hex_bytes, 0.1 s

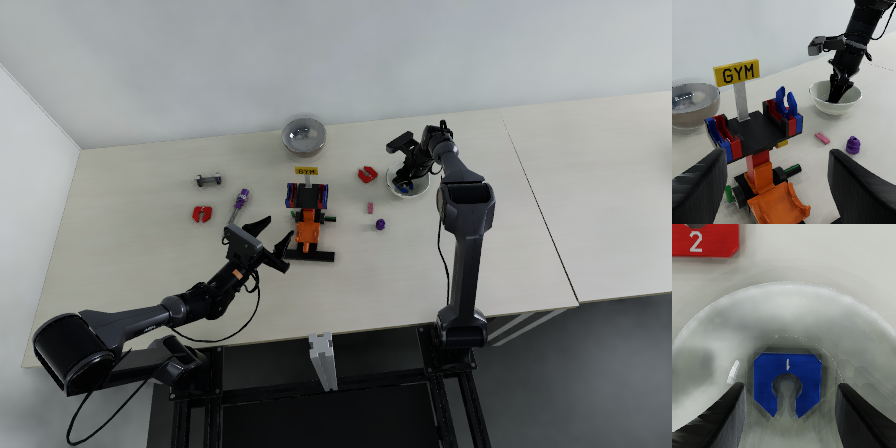R 204 952 664, -15 98 15, 79 2 61, 51. L -146 785 409, 54 23 81, 83 5 -56, 60. Camera 998, -1 88 47, 100 1 0

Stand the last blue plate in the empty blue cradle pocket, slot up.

7FD8058238008008007A080080080080080080063F
